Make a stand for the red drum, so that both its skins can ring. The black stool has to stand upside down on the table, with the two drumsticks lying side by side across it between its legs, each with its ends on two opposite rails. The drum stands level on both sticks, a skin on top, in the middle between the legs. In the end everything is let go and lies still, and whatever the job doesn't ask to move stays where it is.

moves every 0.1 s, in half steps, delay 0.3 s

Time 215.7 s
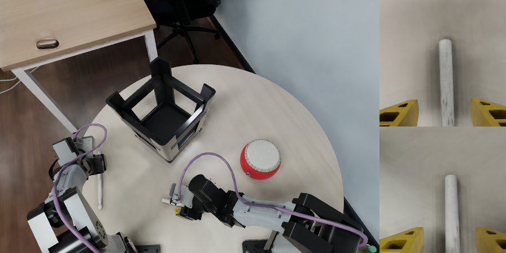C560 R484718298431571515521501598038 L406717335490587548598500520039

R492510510506500507500 L501518504507500503500
R495506507505500505500 L502514500
R499504504 L504512497
R502506502 L505512495
R504510501 L507514493
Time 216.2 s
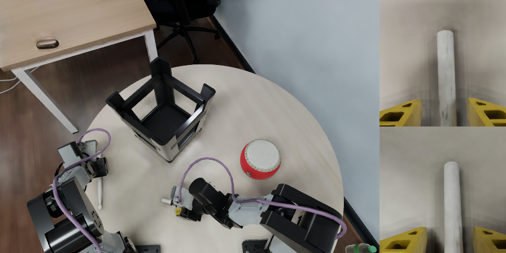C560 R483724298430570515521500598035 L406723336490587549598500520035

R504510501 L507514493
R504510501 L507512493
R504506501 L504506497
R504504501
R504504501
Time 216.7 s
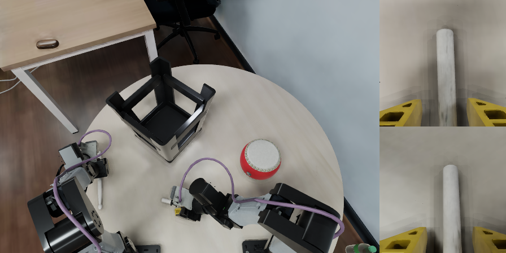C560 R483724298429568516521499598035 L406724335489586549598501520035

R504504499
R504504499
R504504499
R504504499
R504504499
R504504499
R504504499
R504506499
R504508499
R502508500
R504510499
R504510497
R504510497
